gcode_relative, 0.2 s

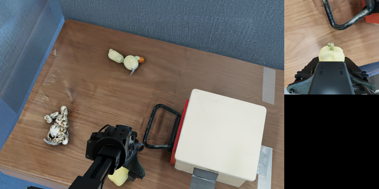R 238 27 39, -2 0 -100, -28 -96 1, 42. Camera 67 -74 776, 41 14 -90, 33 -94 0

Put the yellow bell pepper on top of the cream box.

G91 G1 X5.9 Y-11.5 Z44.5 A-0.2 B0.4 C2.4 S0.0
